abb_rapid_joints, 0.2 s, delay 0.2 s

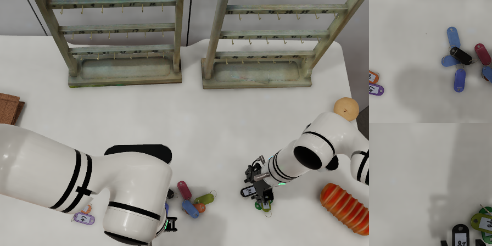R joints 50 83 -154 -75 81 57 117, 306 -201 26, -3 10 -99, -95 -31 -1, 37. L joints -104 -88 173 102 -93 -49 -106, 208 32 160, 0 0 -100, 0 -100 0, 37. Camera 151 3 866, 36 -5 -93, -2 -100 4
T_ROB_R: MoveAbsJ [50.3,82.7,-153.6,-75.2,80.9,56.7,117.2], vmax, fine, tool0;
T_ROB_R: g_MoveTo 37.2;
T_ROB_L: MoveAbsJ [-103.8,-88.3,172.6,101.7,-93.4,-49.3,-106.5], vmax, fine, tool0;
T_ROB_L: g_MoveTo 37.3;

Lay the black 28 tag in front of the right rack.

T_ROB_R: MoveAbsJ [49.9,83.9,-154.1,-73.8,80.4,55.9,116.7], vmax, fine, tool0;
T_ROB_R: g_MoveTo 36.0;
T_ROB_L: g_MoveTo 36.6;
